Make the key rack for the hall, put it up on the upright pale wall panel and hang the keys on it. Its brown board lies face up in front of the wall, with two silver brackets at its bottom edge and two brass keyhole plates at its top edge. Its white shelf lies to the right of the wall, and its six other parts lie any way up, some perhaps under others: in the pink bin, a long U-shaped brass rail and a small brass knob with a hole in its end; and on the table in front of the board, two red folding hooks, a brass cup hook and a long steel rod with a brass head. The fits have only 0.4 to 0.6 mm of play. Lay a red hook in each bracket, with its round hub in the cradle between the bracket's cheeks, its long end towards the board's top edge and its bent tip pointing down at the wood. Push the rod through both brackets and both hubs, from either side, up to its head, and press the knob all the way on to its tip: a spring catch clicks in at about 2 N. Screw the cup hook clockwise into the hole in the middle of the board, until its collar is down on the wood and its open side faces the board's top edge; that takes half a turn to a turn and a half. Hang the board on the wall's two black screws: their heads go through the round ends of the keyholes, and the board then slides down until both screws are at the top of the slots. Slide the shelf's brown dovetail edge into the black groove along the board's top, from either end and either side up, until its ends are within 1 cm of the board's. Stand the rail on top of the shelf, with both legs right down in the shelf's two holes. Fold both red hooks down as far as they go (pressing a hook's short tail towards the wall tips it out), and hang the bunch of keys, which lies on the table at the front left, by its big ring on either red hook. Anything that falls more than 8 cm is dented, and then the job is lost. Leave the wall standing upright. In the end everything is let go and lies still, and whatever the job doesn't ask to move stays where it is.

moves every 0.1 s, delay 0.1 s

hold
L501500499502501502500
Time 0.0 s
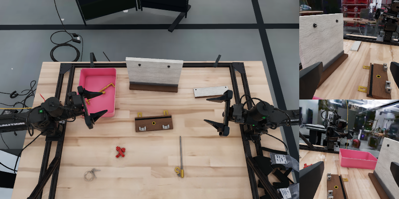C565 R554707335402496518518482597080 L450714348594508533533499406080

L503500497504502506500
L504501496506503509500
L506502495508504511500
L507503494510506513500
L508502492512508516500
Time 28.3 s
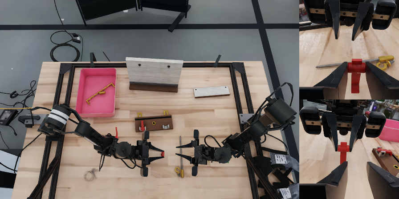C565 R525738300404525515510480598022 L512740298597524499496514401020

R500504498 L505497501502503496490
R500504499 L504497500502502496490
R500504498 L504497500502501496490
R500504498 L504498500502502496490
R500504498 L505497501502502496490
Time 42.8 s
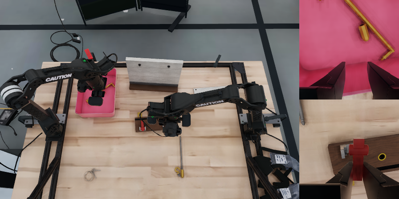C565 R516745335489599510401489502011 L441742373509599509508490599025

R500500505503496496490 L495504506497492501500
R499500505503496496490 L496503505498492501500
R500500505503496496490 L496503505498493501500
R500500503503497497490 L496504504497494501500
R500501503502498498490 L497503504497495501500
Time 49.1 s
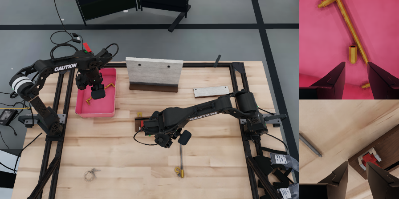C565 R520747325505597522422490562021 L436747379502600499476502597025

R504500489503520503500
R505501489503520503500
R504501490502520504500
R505502489502520503500
R503501489503520504500
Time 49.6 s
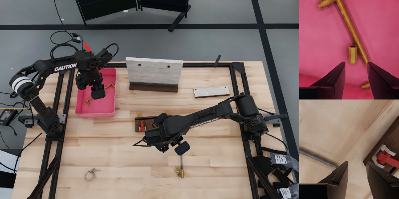C565 R522747320507597525448482584021 L436747379502600499476502597025

R503501489503519504500
R504501489503519504500
R504501489503519505500
R503501490503520505500
R504501490503520505500
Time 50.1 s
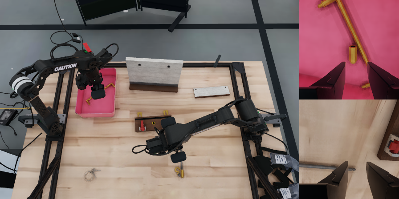C565 R524747314508596528480474594021 L436747379502600499476502597025

R504500490504520505500
R504501489504519505500
R503501489503519506500
R504501489503519506500
R504501489503519506500
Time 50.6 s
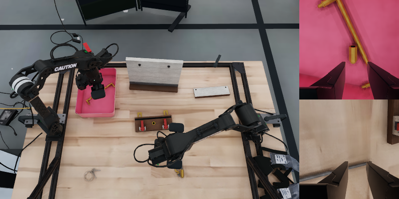C565 R525748309508594532515467593021 L436747379502600499476502597025

R504501490504519506500
R504501490503519506500
R503501489503519507500
R504502489503519507500
R504502489504519507500
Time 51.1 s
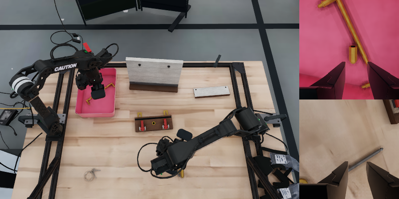C565 R527748304508593535548466581021 L436747379502600499476502597025

R504501489504518507500
R503501489503518508500
R504500489503518508500
R504501489503519508500
R504501489503518508500
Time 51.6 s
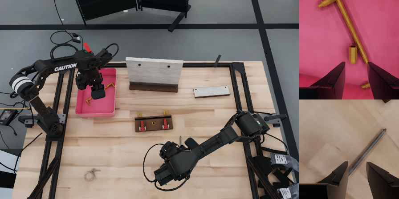C565 R529748299506592539575470559021 L436747379502600499476502597025

R503501490503517509500
R502501494502511505500
R502500494502510505500
R502501494502511505500
R503500493502511506500
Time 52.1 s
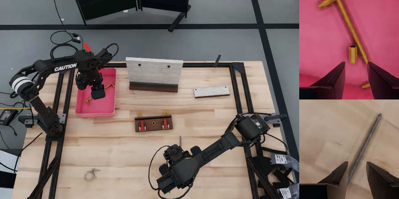C565 R531748295504591542589477539021 L436747379502600499476502597025

R502501494501510506500
R502501495502510505500
R502501495502510505500
R502500495501508504500
R502500495501507504500
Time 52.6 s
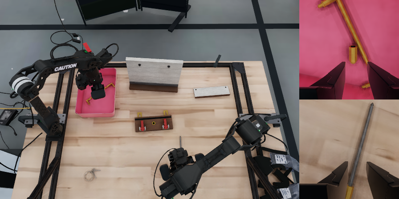C565 R532748292503590544596485524021 L436747379502600499476502597025

R501500495501507504500
R501501496501508504500
R501501496501508505500
R502501496501507504500
R501501496501506504500
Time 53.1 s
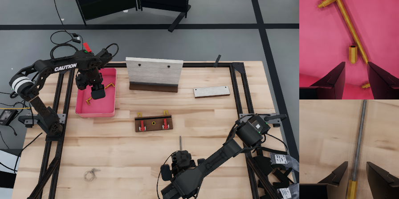C565 R532749290502589545599492511021 L436747379502600499476502597025

R501501495501507504500
R501500496501507504500
R502500496501507504500
R502500496501506504500
R501500498501504503500
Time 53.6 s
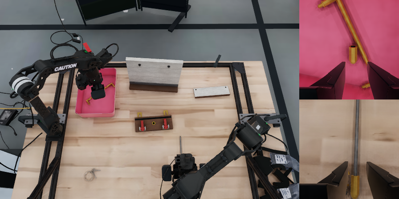C565 R533749288500588547600499500021 L436747379502600499476502597025

R500501499
hold
hold
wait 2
R501505502 L503505500500500501494
R501511503 L507509501500500502494
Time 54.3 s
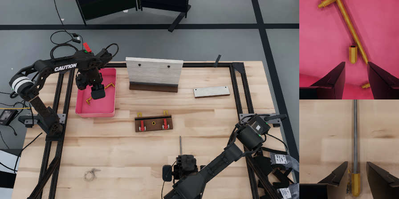C565 R534749288500588547600500499021 L436748379502600498477502597023

R501513504499500499500 L508511501500500503500
R501513504 L509512501500500503500
R502513503 L507512500
R501513503 L507512500500499502500
R501513503 L504512501
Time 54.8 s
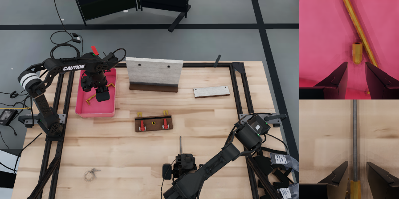C565 R534756289501589546600500498021 L439754379497600498476502597019

R501512503 L503511501
R503508503 L500510500
R505505502 L497509500
R506502500 L496505500
R507500499 L495502499
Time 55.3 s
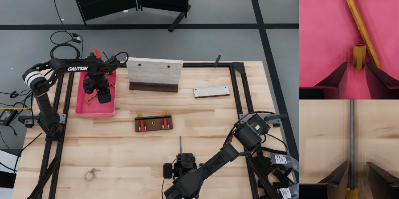C565 R535759291501588547600499499021 L439759379497600498475501597019

R507499500 L494500499
R507500499 L494499500
R502500496 L496500500
R497500494
R496500494
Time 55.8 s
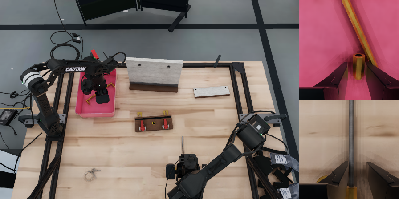C565 R537759289501589546600500499021 L437759378496600498475502597019

R498500494500499500500
R499500493500498500500
R499500493499498500500
R500500495
R500500495500498500500
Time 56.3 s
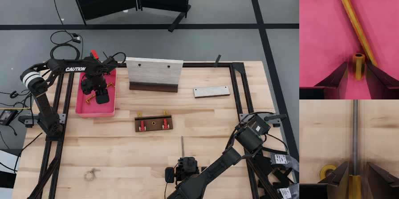C565 R536759286500589546600500501021 L437759378496600498475501597019

R500500495
R501501495500498500500
R501500495500498500500
R501500495
R500499495500498500500
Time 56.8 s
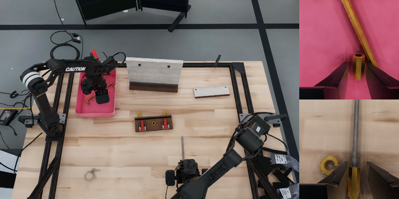C565 R536759284499589546600500503021 L437759378496600498475501597019

R500500495500498500500
R500500495500498500500
R500500495500498501500
R500500496
R500500498
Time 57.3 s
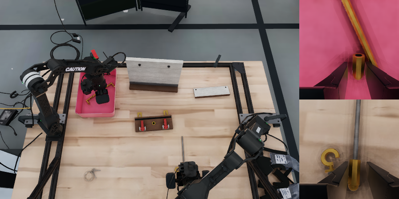C565 R537759282497589546600500506021 L437759378496600498475501597019

hold
hold
hold
R500500500500499499479 L500500500500500501481
R500500500500499499479 L499500500500500501481
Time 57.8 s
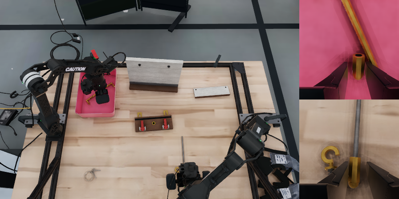C565 R537759281497589546600500507013 L437759378496600498475501597013

R500500500500500500488 L501500500500500500488
R500500499500500500488 L501500500500500500488
R500500500500500500488 L500499500500500500488
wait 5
R501488501 L499485499
R502476503500498500490 L500470500
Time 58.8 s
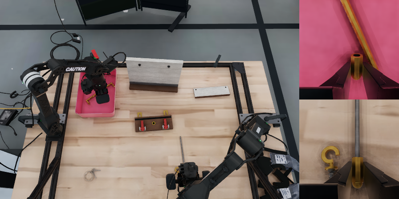C565 R537758282497589546600500507013 L437757378496600498476501597013

R501478503 L500471500
R501489503500497500490 L500481500
R502495504500497500490 L500485500
R502495504500496500490 L500485500
R502495504500497500490 L500485499
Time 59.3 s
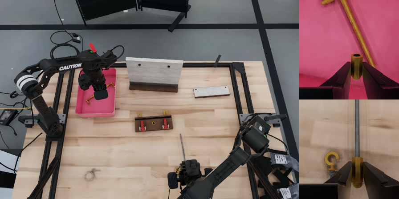C565 R538752283495589546599500512013 L437746378496600498476501597013

R501495504500497500490 L500485499
R501495503 L501488500
R502496505501497501490 L502489498500506500490
R503496506500495501490 L504488495500511500490
R503496508500494500490 L506487494500513499490
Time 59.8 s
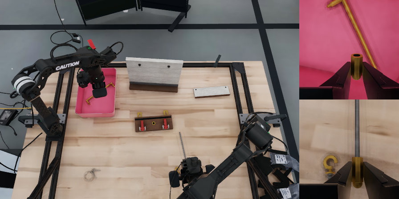C565 R539750285492589545598500518013 L438740377496600498483501598013

R504495509500493500490 L507491492500515499490
R505495510501492500490 L508494490500518500490
R505495511501491501490 L509496489500521500490
R505495511500491500490 L509496490500521499490
R505496511500491500490 L509497490500521499490
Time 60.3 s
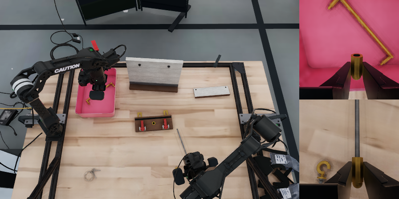C565 R541748290486589544595500531013 L442737373497600499514501599013

R505497512500491500490 L509497489500521499490
R506497512501491501490 L509498489500521500490
R505497511500491501490 L510499490501521500490
R505497512500491501490 L509499490501521500490
R506498511500490500490 L509500489500521500490
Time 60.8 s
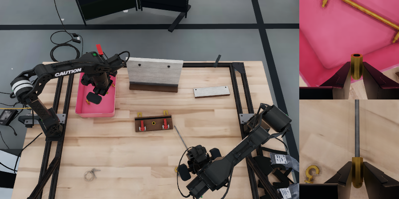C565 R544746296479589541589500546013 L446736367497600500548501588013

R505497511501490500490 L509501489500520500490
R505498512501491500490 L509501490500520500490
R505498512500491501490 L509501489500521500490
R506499512500491501490 L509501489500521500490
R506499512501491500490 L510501490501521499490
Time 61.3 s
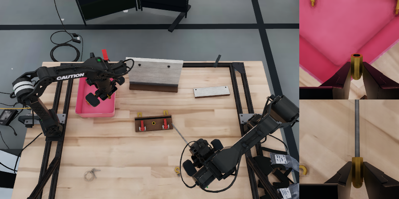C565 R547746301473589537580500560013 L450736362498600500576502565013

R505499512501491500490 L510502490501521499490
R505499512500491501490 L508503489500521500490
R506499512500491501490 L508503489500521501490
R506499512501491500490 L509503489500520500490
R505499512501490500490 L510502489501520500490
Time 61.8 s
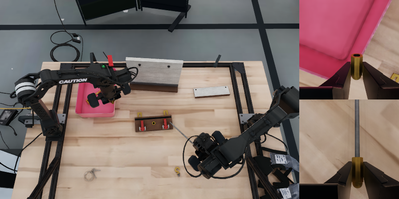C565 R550745307467588533570499572013 L454738357499600501594501534013

R505499512500490500490 L510502490501521500490
R506499511500491501490 L509502490501521500490
R506499511500491500490 L509502489500521500490
R506499511501491500490 L510502489500521499490
R505499511501490500490 L510502490500521499490
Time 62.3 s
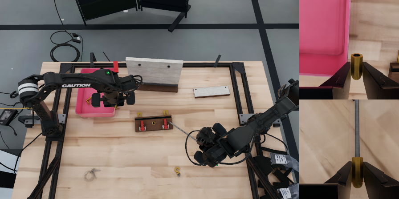C565 R553745313463589527557499582013 L459739352500600501600500499013

R506499512500491501490 L509502489501521500490
R506500512500491501490 L509502489501521500490
R506500511500491500490 L510502489500521500490
R505500511500491500490 L509502490500521500490
R505500511501491500490 L510502489501521500490
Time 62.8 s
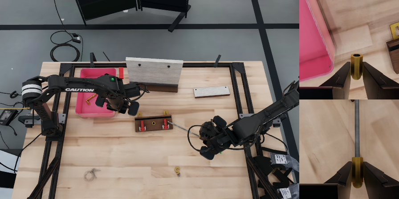C565 R556745318459589521544499590013 L464740347501600501593500463013

R505500512501491501490 L510503489501521500490
R506500511500490501490 L509503489501520500490
R506500511500491500490 L509503490500520500490
R505500511500491500490 L509504490500520500490
R506501512501491500490 L510504489501521499490
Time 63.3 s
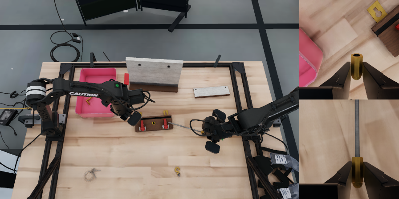C565 R559746324456589514529499596013 L468742342501600501574500433013

R506501511501491501490 L510504489501521499490
R506502511501491500490 L509505489501520500490
R506502511500491500490 L509505490501519500490
R505502511500491501490 L509506490501519500490
R505503510500491500490 L509506491501519499490
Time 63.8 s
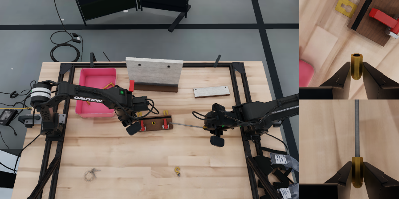C565 R562747329454589507514499599013 L473744336502600501547500412013

R503502506500494500490 L506503494500512500490
R503502506501496501490 L504504494500510500490
R503502507501495501490 L505504494500511500490
R503502507501494500490 L505505494501512500490
R503502506500495500490 L505504494501511500490
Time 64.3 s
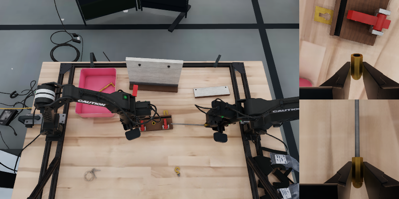C565 R563748332454589503503499600013 L475747333503600501527500404013

R503503505500496500490 L505504495500510499490
R502502506500495500490 L505504495500509499490
R502501505500496500490 L505503495501508500490
R501502504500497500490 L503504497501506500490
R501503502500497500490 L503504498500505500490
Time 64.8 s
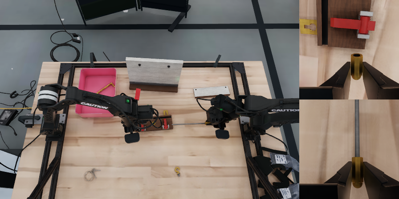C565 R565749335454589499497499600013 L478749330504600501513500401013

R501504503 L502505499500504500490
R500504503500498500490 L502504499500503500490
R499503503501497500490 L503504499500503500490
R500502502 L502503498
R499502501 L502504499
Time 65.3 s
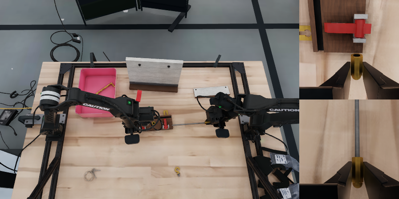C565 R565751336454589498492498600013 L479751330504600501508500400013

R498503500 L502504500500501499490
R498504500 L502505500
R498504500 L502505500
R498504500 L502505500
R497503500 L502504500
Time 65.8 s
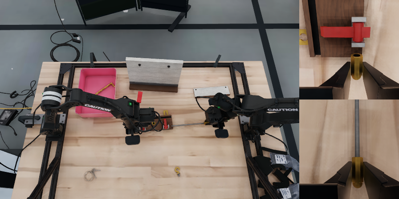C565 R564753336454589498492499600013 L480753330504600501507500400013

R499502500 L500503500
hold
hold
hold
hold
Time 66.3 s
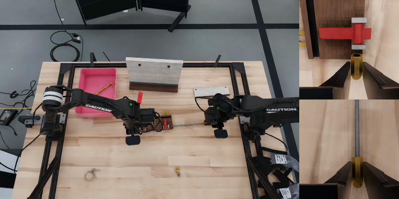C565 R564753336454589498492499600013 L479754330504600501507500400013

R498500500499500501490 L503499500
R497500500499500502490 L504500500
R497500500 L505500500
R497500499499500502490 L505500500
R498500499 L503500500
hold
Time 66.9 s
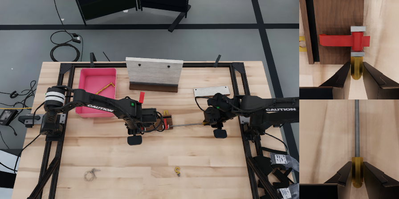C565 R562753336451587496492500600013 L482754330504600501507500400013

hold
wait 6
R498500500
R496499500
R494499500
R494499501
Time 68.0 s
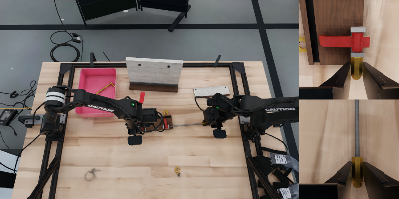C565 R561754336452587496492500600013 L482754330504600501507500400013

R493499500
R492499500
R491499500
R491499500
R490499500
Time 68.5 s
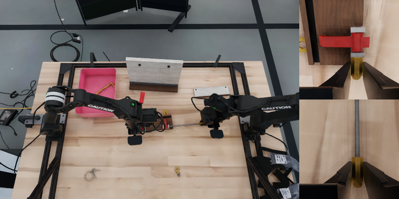C565 R558754335452587496492500600013 L482754330504600501507500400013

R489499500
R489499499
R490499499
R490499500
R489499500
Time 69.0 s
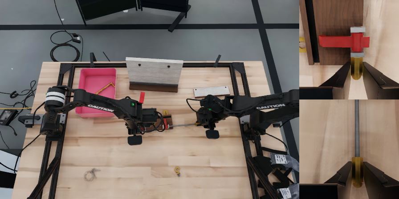C565 R553753335452588496492500600013 L482754330504600501507500400013

R489499499
R490499499
R490500500
R490500500
R490499500
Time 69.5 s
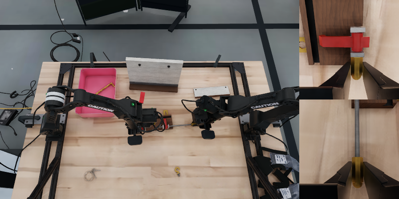C565 R548754335452587496492500600013 L482754330504600501507500400013

R489499500
R489499499
R489499500
R490499499
R490499500
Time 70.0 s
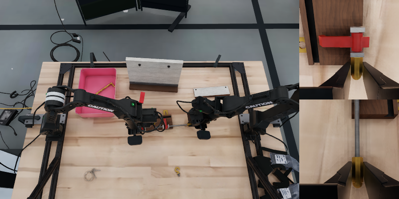C565 R543753334452588496492500600013 L482754330504600501507500400013

R489499499
R489499499
R490499500
R490499500
R489499499
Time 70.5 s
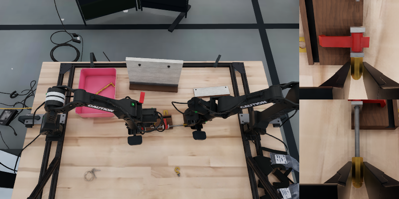C565 R539753334452588496492500600013 L482754330504600501507500400013

R490500499
R489499500
R489499500
R493499500
R494499500
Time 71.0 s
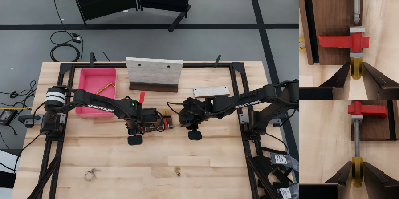C565 R534753334452588496492500600013 L482754330504600501507500400013

R493499500500500501490
R493499500
R494500500
R494499499
R494499500
